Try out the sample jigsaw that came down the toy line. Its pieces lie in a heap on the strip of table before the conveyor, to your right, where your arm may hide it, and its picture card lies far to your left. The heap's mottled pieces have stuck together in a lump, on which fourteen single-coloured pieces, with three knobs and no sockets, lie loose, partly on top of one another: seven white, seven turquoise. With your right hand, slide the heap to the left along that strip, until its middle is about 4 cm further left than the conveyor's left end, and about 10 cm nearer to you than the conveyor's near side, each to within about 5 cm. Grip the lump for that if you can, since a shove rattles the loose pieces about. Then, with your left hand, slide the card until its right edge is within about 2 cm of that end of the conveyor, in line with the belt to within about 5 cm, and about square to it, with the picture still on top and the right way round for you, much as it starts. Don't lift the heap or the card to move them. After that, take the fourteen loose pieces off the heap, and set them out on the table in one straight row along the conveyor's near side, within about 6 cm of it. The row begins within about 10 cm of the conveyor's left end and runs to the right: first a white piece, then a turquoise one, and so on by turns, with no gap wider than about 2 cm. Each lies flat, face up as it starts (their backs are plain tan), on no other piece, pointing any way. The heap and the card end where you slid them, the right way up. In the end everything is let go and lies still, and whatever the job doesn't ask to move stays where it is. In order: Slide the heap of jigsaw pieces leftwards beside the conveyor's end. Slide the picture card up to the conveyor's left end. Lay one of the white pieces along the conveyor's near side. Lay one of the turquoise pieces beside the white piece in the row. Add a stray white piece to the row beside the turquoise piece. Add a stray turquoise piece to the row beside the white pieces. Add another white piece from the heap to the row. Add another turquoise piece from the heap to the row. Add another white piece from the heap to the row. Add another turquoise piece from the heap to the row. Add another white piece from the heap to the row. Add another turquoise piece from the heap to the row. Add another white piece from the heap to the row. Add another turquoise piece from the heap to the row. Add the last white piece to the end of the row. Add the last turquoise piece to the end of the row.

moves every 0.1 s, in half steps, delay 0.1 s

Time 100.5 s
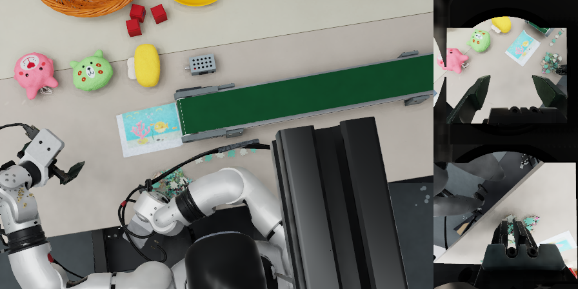C581 R471805265507599512416499554009e509747270 L426770292541576551578500437076e429736227

R499496496
R498498498
R498498498
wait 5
R496488499500500500520
R492476498500500500520
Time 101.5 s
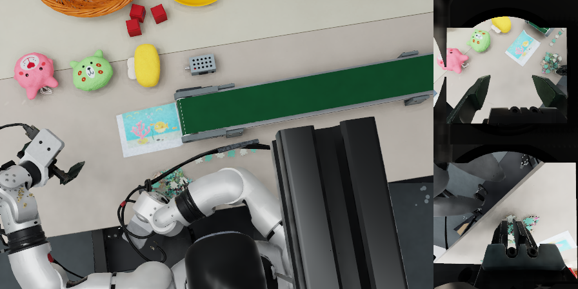C581 R471804264507599512416499554013e509747270 L426770292541576551578500437076e429736227

R495480497500500500511
R498492498
hold
hold
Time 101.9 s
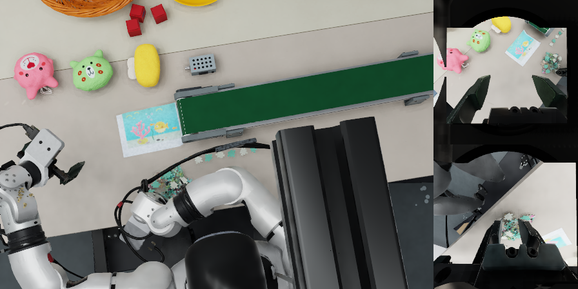C581 R470801264507599512416499554028e508745270 L426770292541576551578500437076e429736227

hold
R504506501501516504500
R508510502503532507500
R508516502501526504500
R503520503502512502500
R501518504
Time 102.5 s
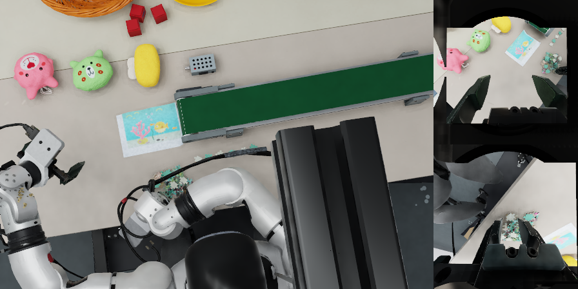C581 R471803264506599511423498564028e509747270 L426770292541576551578500437076e429736227

R501516504
R501510504
R499506504
R500504502
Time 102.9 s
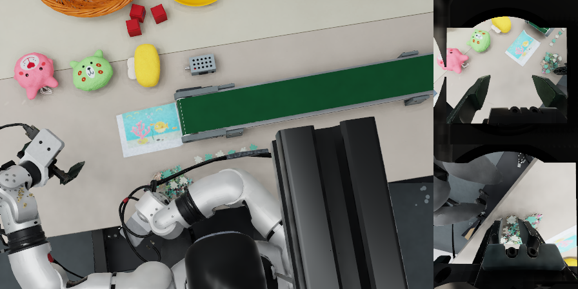C581 R472805264506599511424498565028e509749269 L426770292541576551578500437076e429736227

hold
hold
hold
hold
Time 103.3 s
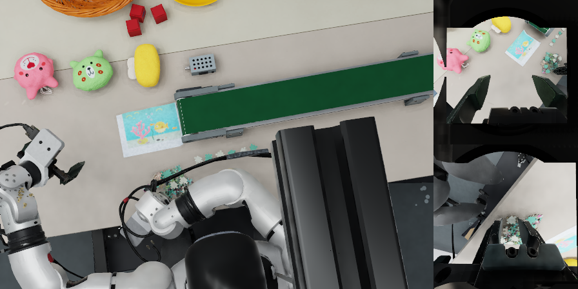C581 R472805264506599511424498565028e509749269 L426770292541576551578500437076e429736227

hold
hold
R500500500500500500495
R500500500500500500495
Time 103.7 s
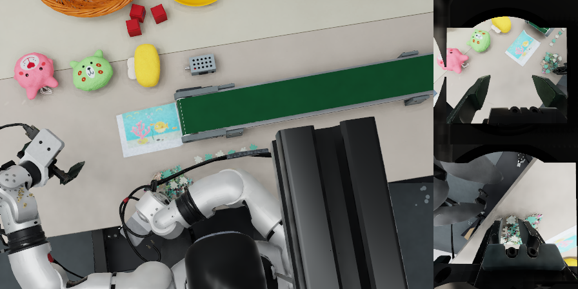C581 R472805265506599512424497565027e509749269 L426770292541576551578500437076e429736227

R500500500500500500494
R500500500500500500494
R500500500500500500494
R500500500500500500494
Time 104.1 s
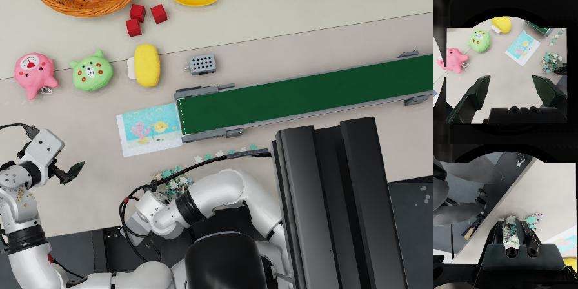C581 R472805265506599512424497565019e509749269 L426770292541576551578500437076e429736227

R500500500500500500494
R500500500500500500494
R500500498500500500495
R500500498500500500507
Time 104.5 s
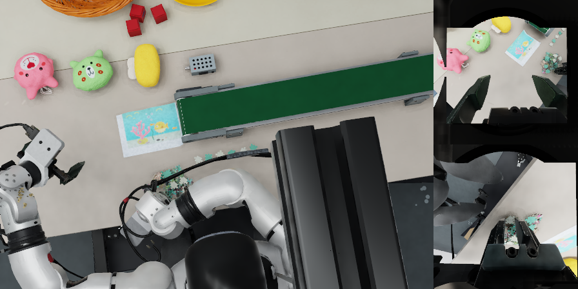C581 R472805265506599512424497565017e509749269 L426770292541576551578500437076e429736227

R502500498
R503500497
R503500497
hold
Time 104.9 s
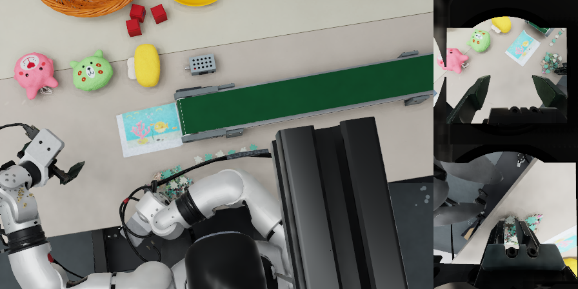C581 R472805264506599512424497565017e509749269 L426770292541576551578500437076e429736227

R502494498
R502490498
R500490498
R500494500
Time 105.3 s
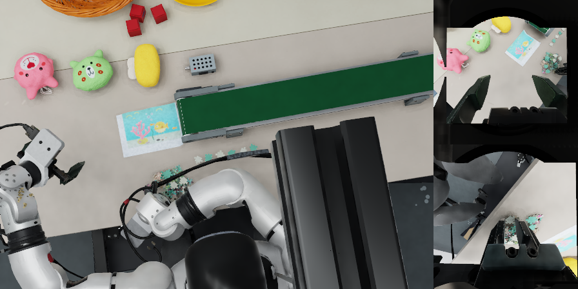C581 R472805264506599512424496564017e509749269 L426770292541576551578500437076e429736227

hold
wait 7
R503488503
R505476503
R529474517496500501500
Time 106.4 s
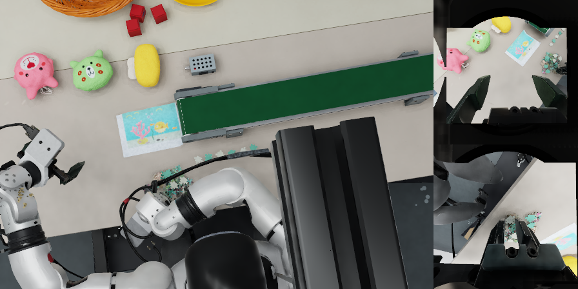C581 R472803265506599512424496565017e510748271 L426770292541576551578500437076e429736227

R553480528493500503500
R584490544493498503500
R598498545493494503500
R607500551493494503500
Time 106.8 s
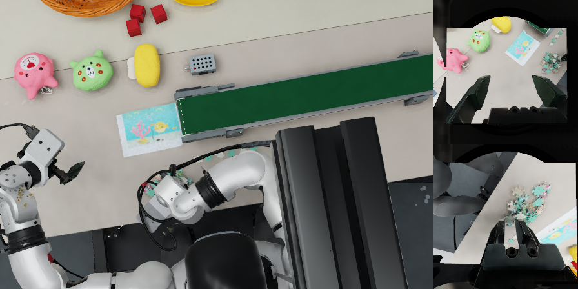C581 R484800273505599509426498568017e521745278 L426770292541576551578500437076e429736227

R608502549491490504500
R605502551491490504500
R605502553493490505500
R603502554493488505500
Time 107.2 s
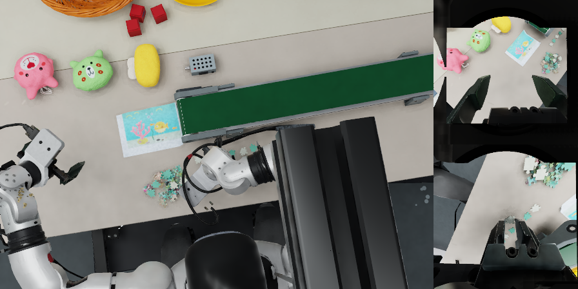C581 R505800285504600505427500569017e545742284 L426770292541576551578500437076e429736227

R604502557493488505500
R589514551493490505500
R578522546493492503500
R550528532495494503500
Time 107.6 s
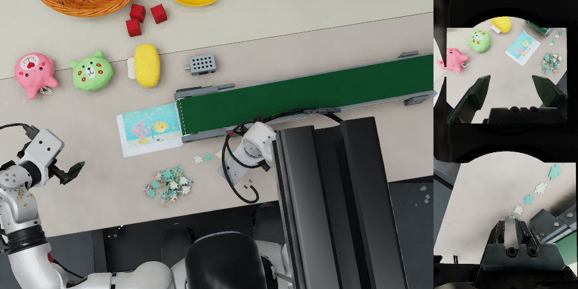C581 R523801295502600501426501567017e563739279 L426770292541576551578500437076e429736227

R535528526
R517524514
R512518509
R505510505
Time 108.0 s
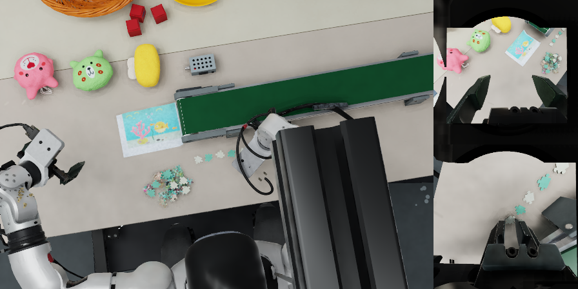C581 R529805298501600499424501565017e566740277 L426770292541576551578500437076e429736227

R503506503
R502504502
hold
R502504500
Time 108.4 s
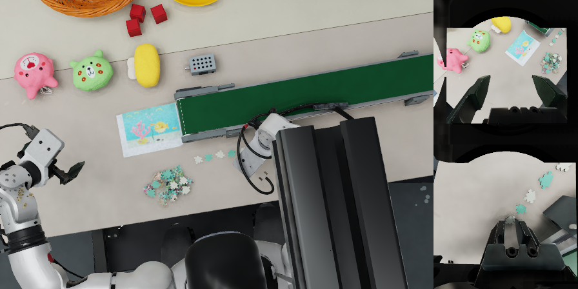C581 R529805299501600500424501565017e566740277 L426770292541576551578500437076e429736227

hold
R502502500498500500514
R502500500498500500512
R500500500498500500506
hold
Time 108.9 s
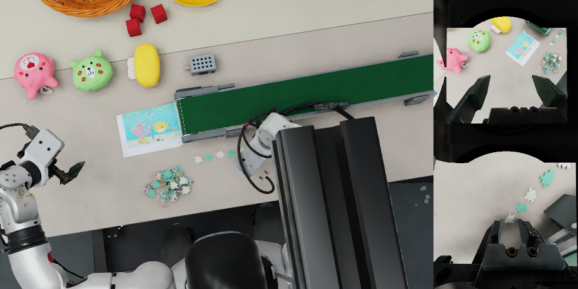C581 R529806299501600500424501565029e566740277 L426770292541576551578500437076e429736227

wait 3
R496488499
R492478498500502502500
R463468490499510504500
R437462480499516504500
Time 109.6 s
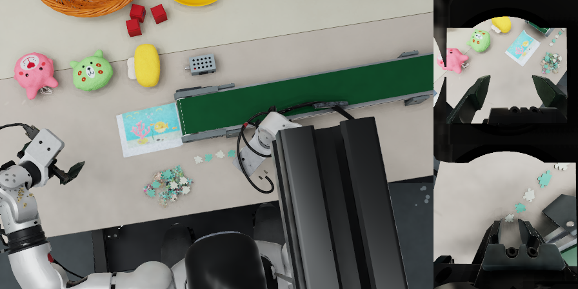C581 R529804299501600499425501566029e565740278 L426770292541576551578500437076e429736227

R400474469497518503500
R382488461496520501500
R372496461496522501500
R377494466498524502500
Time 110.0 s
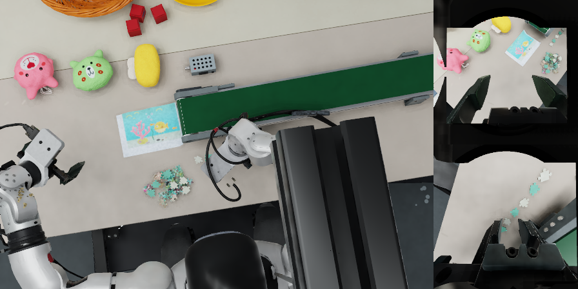C581 R510801292499600496429502571029e553741282 L426770292541576551578500437076e429736227

R377494472500526502500
R375494472502526502500
R388496477502526502500
R401496484500526502500
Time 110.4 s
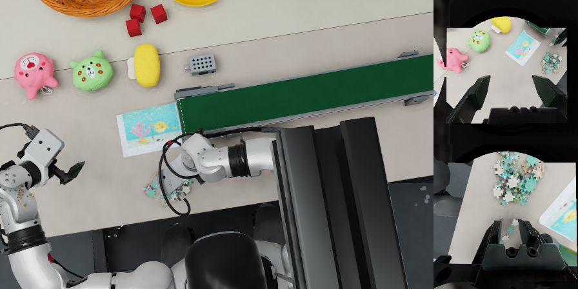C581 R487801284498600495437503577029e532745283 L426770292541576551578500437076e429736227

R431500495500524502500
R453506500500518502500
R480504506502512500500
R490500506502506500500
